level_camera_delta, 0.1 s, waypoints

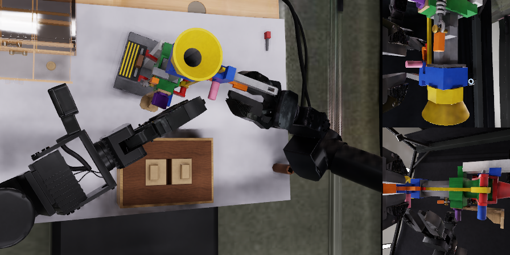R 283 609 99, -90 -37 23, -27 5 -96, 15. L 187 569 61, 87 -2 49, 0 -100 -4, 28. Camera 876, 30 95 4, 95 -30 0

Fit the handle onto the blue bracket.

R500501500500499501499 L493499497500499501499
